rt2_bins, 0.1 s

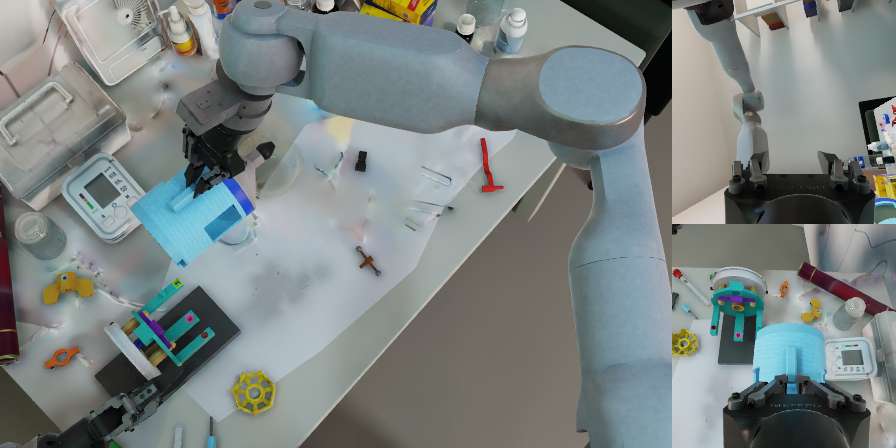R 595 -76 240, 7 44 -89, 99 10 13, 12. L 378 64 302, -4 -98 21, 17 -21 -96, 61. Camera 126 24 1280, 28 -21 -94, -59 -81 0

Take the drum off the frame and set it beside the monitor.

0 135 141 118 127 135 126 255 129 126 127 142 117 114 110
